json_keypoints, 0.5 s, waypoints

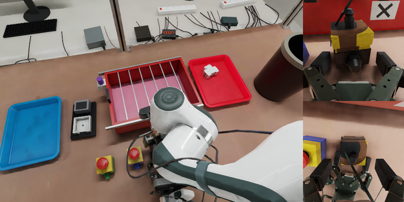R 312 -83 103, 0 1 -100, 14 -99 -1, 82. L 291 -87 17, 96 -9 -26, -9 -100 0, 83. Camera 143 -7 790, 47 -10 -88, -22 -98 -1
{"right": {"points": [312.3, -84.2, 222.8, 304.6, -32.6, 103.3, 319.3, -133.8, 102.4]}, "left": {"points": [175.6, -76.7, 47.7, 286.3, -138.5, 16.4, 295.8, -36.3, 16.6]}}

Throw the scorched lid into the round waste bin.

{"right": {"points": [313.4, -83.4, 194.6, 306.3, -32.4, 74.8, 321.0, -133.5, 74.4]}, "left": {"points": [175.7, -76.8, 47.8, 286.3, -138.5, 16.4, 295.8, -36.4, 16.7]}}
